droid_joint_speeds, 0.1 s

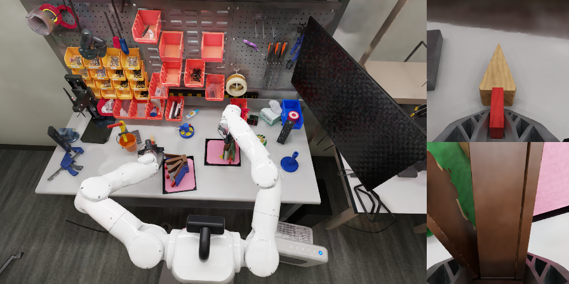R joints 23 -82 -28 -45 8 -39 73, 632 -98 129, 29 -8 -95, 29 96 0, 32. L joints 146 33 -116 -101 -127 -9 35, 596 383 19, 78 21 -59, 25 -97 0, 10. Camera -113 -34 1198, 54 3 -84, 7 -100 1

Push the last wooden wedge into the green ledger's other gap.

[0.00, 0.00, 0.00, 0.00, 0.00, 0.00, 0.00, 1.00, 0.01, 0.00, 0.00, 0.00, 0.00, -0.01, -0.01, 1.00]
